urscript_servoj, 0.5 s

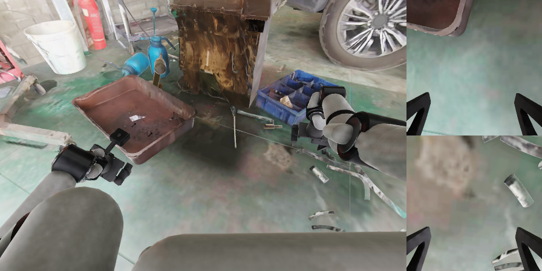R joints -40 1 27 -40 -11 70 -7, 578 -331 179, 14 -5 -99, -30 -95 1, 89. L joints 24 56 20 -138 14 64 -28, 455 345 229, 52 -3 -85, -44 -87 -24, 89. Torso joints 35. Base. Camera 62 57 760, 71 1 -71, 0 -100 -2
servoj([-0.6918, 0.0142, 0.4770, -0.6959, -0.1970, 1.2283, -0.1140]) # right
rq_move(2) # right
servoj([0.4119, 0.9718, 0.3454, -2.4023, 0.2475, 1.1189, -0.4839]) # left
rq_move(2) # left
set_torso([0.035])
set_base([0.000, 0.000, 0.0000])

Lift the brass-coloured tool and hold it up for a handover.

servoj([-0.6987, 0.0166, 0.4770, -0.6956, -0.1883, 1.2357, -0.1109]) # right
servoj([0.4209, 0.9940, 0.3582, -2.4079, 0.2908, 1.1193, -0.4759]) # left
set_torso([0.026])
